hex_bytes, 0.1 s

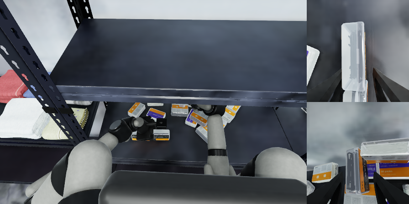R 162 676 591, -20 59 78, 91 40 -7, 47. L -8 742 409, 48 87 9, -3 12 -99, 44. Camera 783, -1 78 63, 100 1 0

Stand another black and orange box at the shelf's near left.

7DB7DE7FF75C7D971478D89D7F77A48008008007FD
